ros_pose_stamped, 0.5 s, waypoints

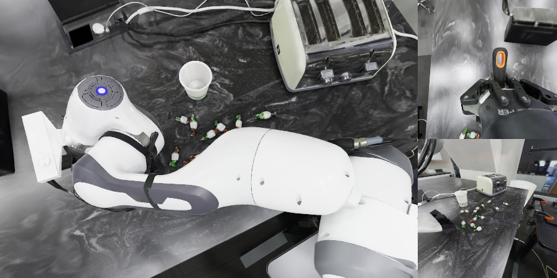R 666 559 156, 9 49 -87, 98 -19 0, 35. Camera 375 353 955, 20 -12 -97, -52 -86 0
pose: {position: {x: 0.6661, y: 0.5592, z: 0.1560}, orientation: {x: -0.746, y: -0.614, z: -0.196, w: 0.163}}
gripper: {position: 0.0349}

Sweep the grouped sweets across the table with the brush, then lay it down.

pose: {position: {x: 0.6560, y: 0.5267, z: 0.1153}, orientation: {x: -0.750, y: -0.610, z: -0.195, w: 0.167}}
gripper: {position: 0.0000}
